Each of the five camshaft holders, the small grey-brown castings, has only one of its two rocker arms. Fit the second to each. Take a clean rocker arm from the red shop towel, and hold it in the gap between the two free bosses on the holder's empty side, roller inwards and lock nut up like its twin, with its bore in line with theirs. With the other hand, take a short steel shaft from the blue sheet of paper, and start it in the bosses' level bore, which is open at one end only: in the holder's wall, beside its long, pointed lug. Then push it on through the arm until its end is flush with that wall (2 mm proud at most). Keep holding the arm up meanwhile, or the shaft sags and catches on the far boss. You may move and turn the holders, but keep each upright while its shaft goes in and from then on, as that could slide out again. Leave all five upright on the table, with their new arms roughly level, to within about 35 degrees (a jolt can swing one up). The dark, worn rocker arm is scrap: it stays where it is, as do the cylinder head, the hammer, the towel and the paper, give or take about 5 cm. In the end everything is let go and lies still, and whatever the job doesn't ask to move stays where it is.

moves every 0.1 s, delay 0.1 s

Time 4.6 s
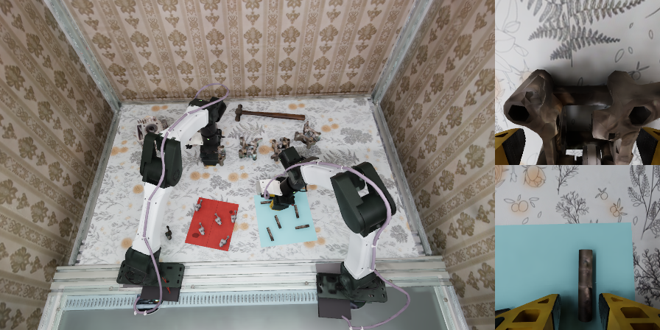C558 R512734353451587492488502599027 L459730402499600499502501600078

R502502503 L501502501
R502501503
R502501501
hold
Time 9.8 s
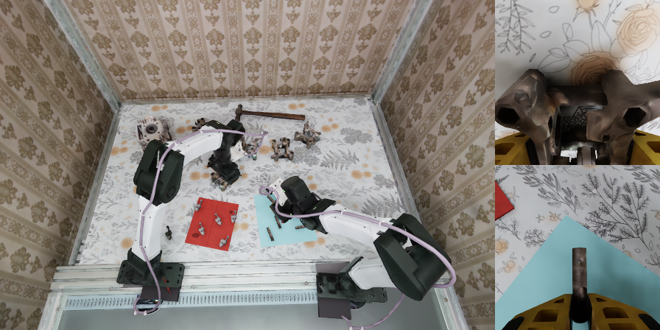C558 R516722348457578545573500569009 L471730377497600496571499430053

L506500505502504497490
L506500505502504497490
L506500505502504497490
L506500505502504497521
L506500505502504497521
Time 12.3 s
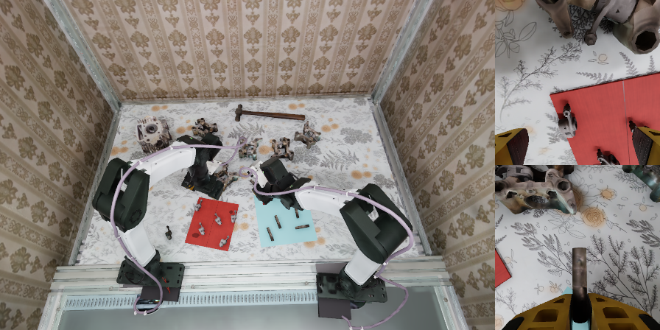C558 R499721365455577545571500571009 L454724355499600494595499468073

R482516507496499497492 L486497492506481499500
R488517500496499496492 L492494499505487499500
R493517498495500496492 L495493501505490499500
R498515496496501496492 L496492502504492500500
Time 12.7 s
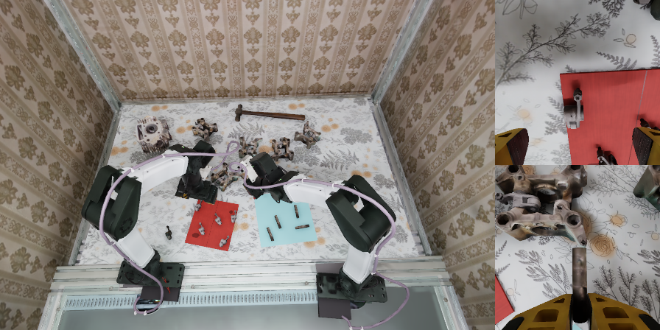C558 R493722368455578544569500572009 L451725352500600496598499479073

R501513496496501497492 L496492501504494500500
R502513495496501497492 L495492500503494500500
R502513495496501498492 L495492500503495500500
R502512495496501498492 L495493500503495500500
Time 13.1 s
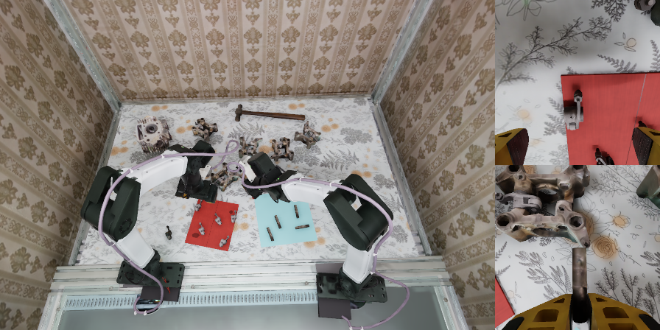C558 R493722368455578543569500572009 L451724353501600498598499482073

R502512496496501498492 L496496500502497501500
R502511496497501498492 L497500499
R501507497 L497501500
R500503498 L498501500
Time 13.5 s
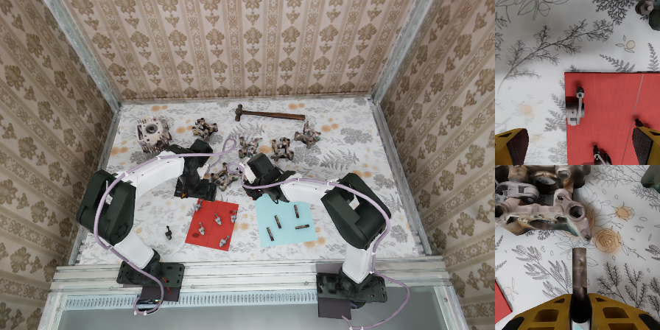C558 R493725367457580542570500572009 L451723353502600500599498485073

hold
hold
hold
hold
L499504502500501501465
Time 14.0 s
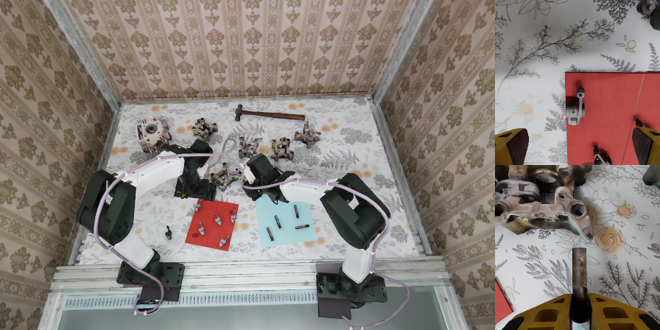C558 R493725367457580542570500571009 L451723353501600500599499485073

L500508504500501501465
R498502500 L502515507499501501481
R495502500 L503520509
R495502501 L502520509
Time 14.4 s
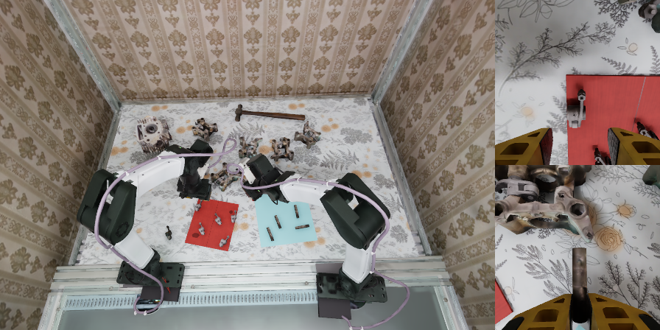C558 R493726367458581541570500571009 L451725354501600499599499485038

R493500502499500500492 L502518508
R492497504 L502516507
R492496504 L502516505
R492498503 L501517504
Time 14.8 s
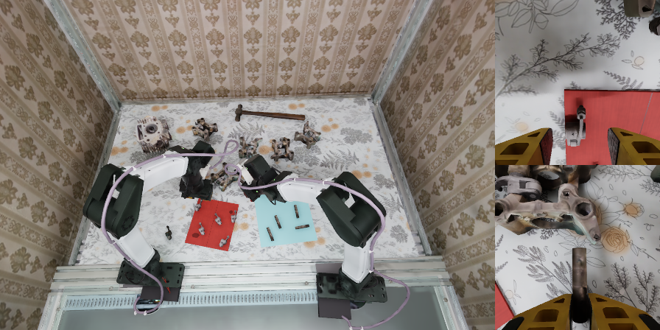C558 R491726367458581541570501571009 L451728355501600499599499486038

R492500502 L501516503
R491500503499501500492 L500515502
R490500503 L500514502
R493499502 L500512503
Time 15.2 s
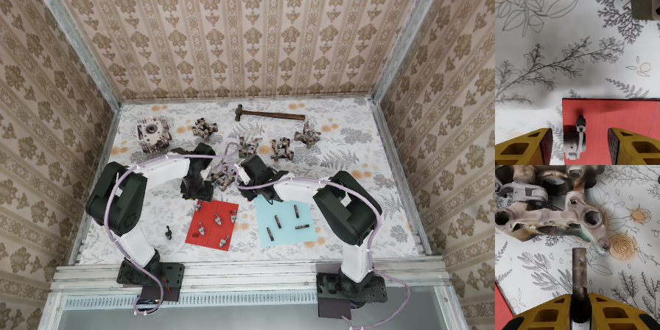C558 R489727368458581540570501571009 L451731355501600499599499486038

R496499501 L501510503
R499498501 L500508502
R499498502 L500507501
R499498502 L500507501
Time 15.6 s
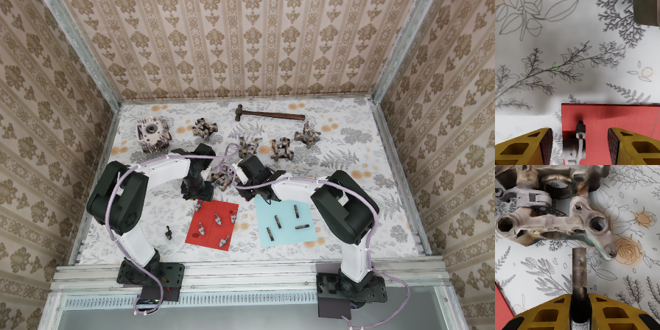C558 R488727368458582540570501571009 L451732356501600500599499486038

R499498502 L500507501
L500506500
L500504500
hold
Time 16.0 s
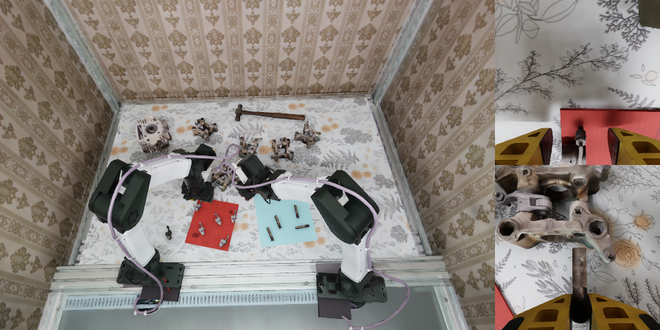C558 R488727368458581540570501571009 L451733356500600499599499485038

hold
hold
hold
R499500501
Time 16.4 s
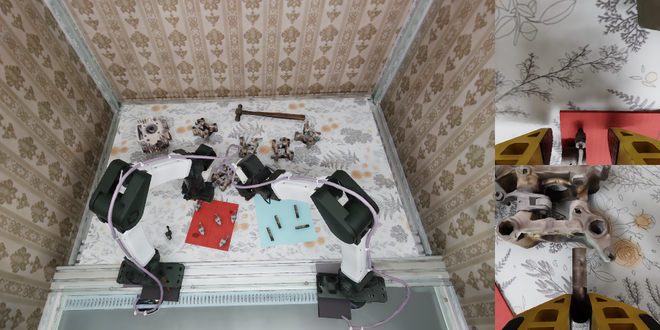C558 R487727368458581540570501571009 L451734356500600499599499484038

R498501502499501501492
R497502503
R497503503
R497503503
R497502503
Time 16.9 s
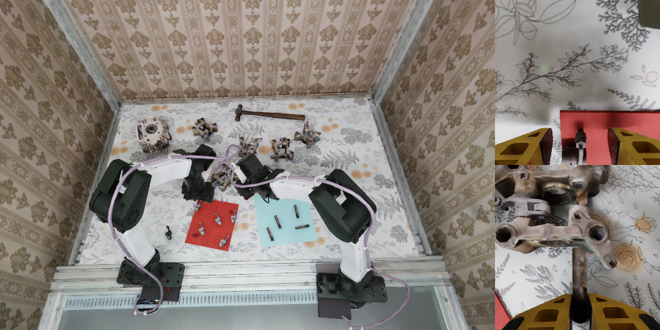C558 R487728369458582540571502570009 L451734356500600499599499484038

R497501503
R498500502
hold
hold
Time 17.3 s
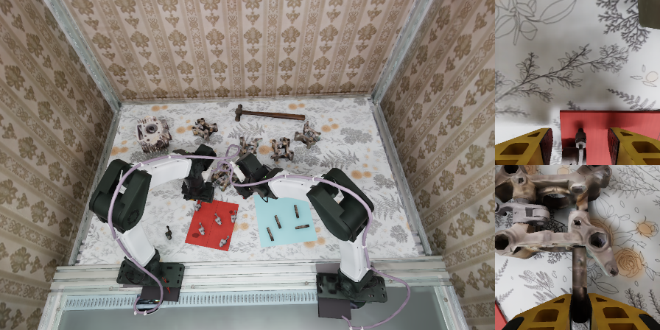C558 R486728370458581540571502570009 L451734356500600499599499484038

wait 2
R499501501
R499501501
R498501502
hold
R499501501499501500492
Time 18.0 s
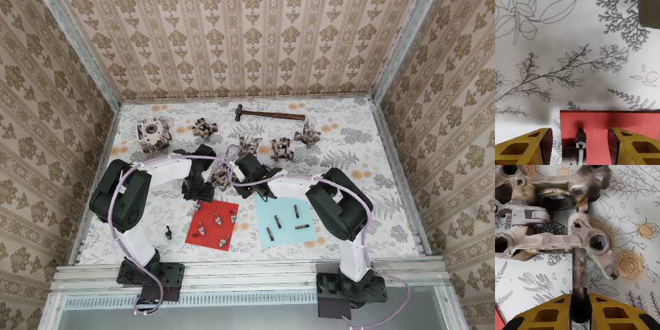C558 R485728370458581540571502570009 L451734356500600499599499484038

hold
R499501501
R499501501500501501492
R498501502
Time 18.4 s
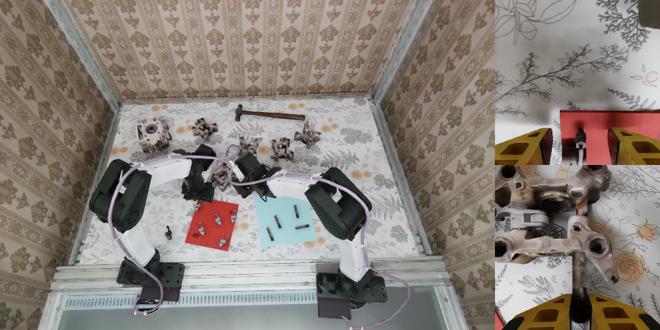C558 R485729371458582540572503570009 L451734356500600499599499484038

R498500502
R498500502
R498500502
hold
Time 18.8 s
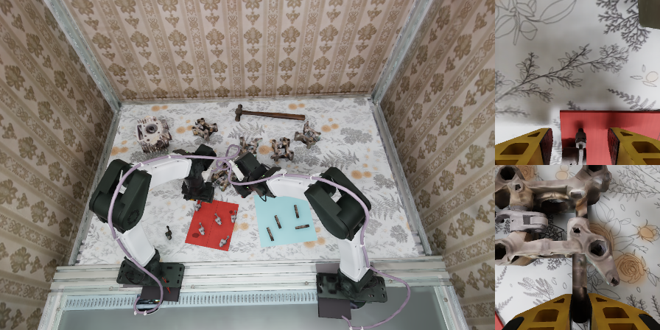C558 R485729371458582540572503569009 L451734356500600499599499484038

hold
R499499501499499498492
R500499502497498496492
R501498501496497494492
R503498498495495492492
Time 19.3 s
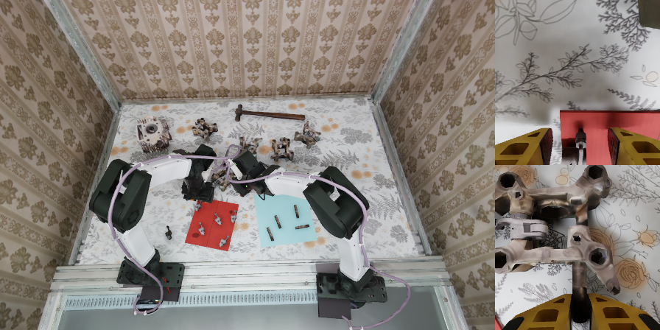C558 R484728372460583539572503569009 L451734356500600499599499484038

R504499497496496494492
R504500497498496495492
R504500497499496497492
R504500497500497497492
